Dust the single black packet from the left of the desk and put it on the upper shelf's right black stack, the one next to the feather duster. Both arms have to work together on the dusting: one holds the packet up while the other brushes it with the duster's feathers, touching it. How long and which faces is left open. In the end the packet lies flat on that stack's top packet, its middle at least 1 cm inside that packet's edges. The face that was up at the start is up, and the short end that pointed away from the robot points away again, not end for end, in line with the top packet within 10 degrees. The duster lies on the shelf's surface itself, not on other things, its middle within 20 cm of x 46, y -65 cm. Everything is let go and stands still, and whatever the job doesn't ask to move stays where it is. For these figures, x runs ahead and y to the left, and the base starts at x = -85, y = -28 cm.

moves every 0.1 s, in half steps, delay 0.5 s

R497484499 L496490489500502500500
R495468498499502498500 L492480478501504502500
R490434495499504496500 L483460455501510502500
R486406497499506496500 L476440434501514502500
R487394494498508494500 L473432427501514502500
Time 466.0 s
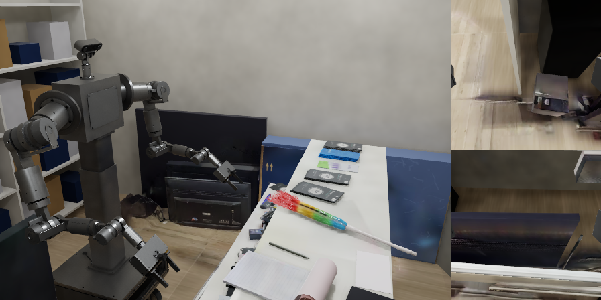C520 R446757580570567475467499405096e316720621 L519769823571565472463500407096e391722876 E500532

R485392495499506496500 L472428425500514500500
R485390493499506496500 L472430425501516502500
R486388492498508494500 L471430423501516502500
R486386492498506494500 L473426422503514501500
R485388493498506494500 L473430422503514501500
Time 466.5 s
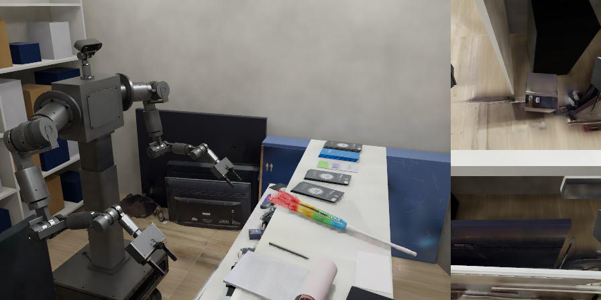C520 R443740580570566472464499407096e317719621 L514758812567567467455500411096e394722874 E500532

R485386493496508495500 L473428422500516500500
R485390495498506494500 L471428423501516502500
R487388494498506494500 L475430426501514502500
R486386492498506494500 L475432426499514503500
R486384492497506493500e577448461 L483452449500510500500
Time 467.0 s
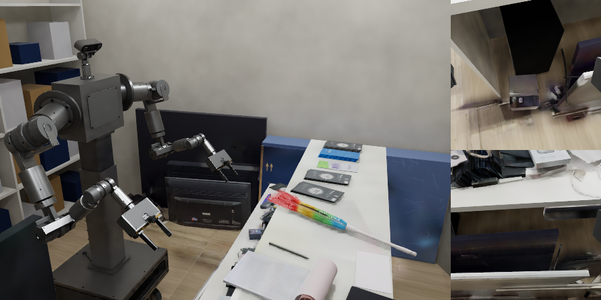C520 R438710578571563467458499409096e328716619 L506740791560569459443501418096e401721865 E500532

R486384492498508494500e580438457 L491468469500506500500
R486384492496508495500 L494486485
R485384493496506495500 L500496496
R484386491498506494500
R482392485496508495500
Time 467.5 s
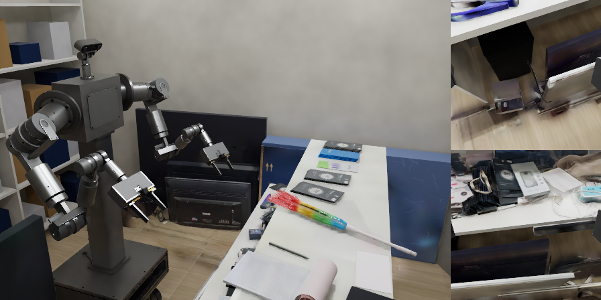C520 R434680577571559462453500412096e346706613 L498722772552571452432500426096e411718851 E500532

R491420493498504494500
R496450495499502496500e532460499
R497476499e517482506
R500494500
hold
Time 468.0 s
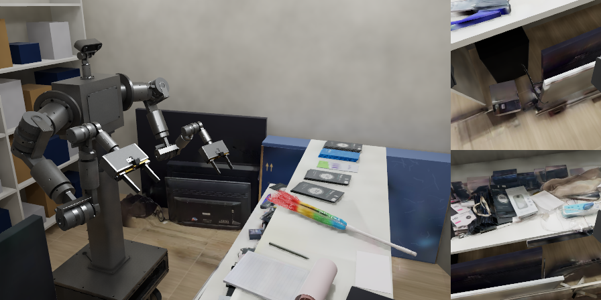C520 R429650576570556456447500415096e364686596 L497719769551571451431500428096e413716848 E500532

hold
B505500503
B510500506
B514499508
B518499510
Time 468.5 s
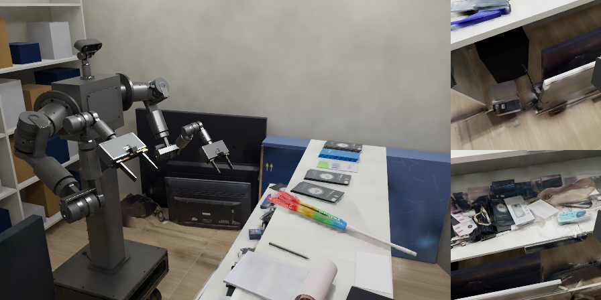C520 R428641575570555455446500416096e371677593 L497719769551571451431500428096e413716848 E500532

B520499511
B521499511
B522499511
B522498512
B522498512
B522498512
B521498512
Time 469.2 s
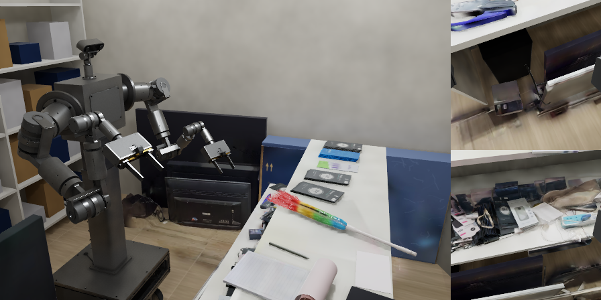C520 R435641575571554456447500415096e377677592 L501719771552571452432500426096e415716849 E500532

B521498512
B521498512
B521498512
B522498512
B522498512
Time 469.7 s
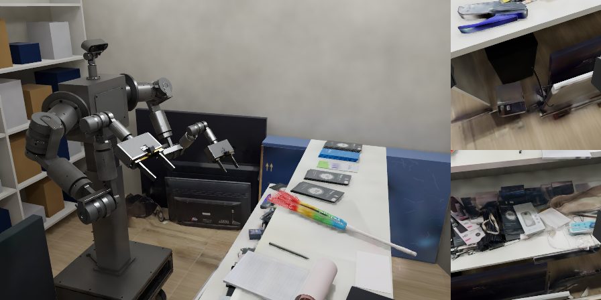C520 R445641576572554458449500414096e387677591 L506719773553571453434500425096e419716849 E500532

B522498512
B522498512
B521498512
B521498512
B521498512
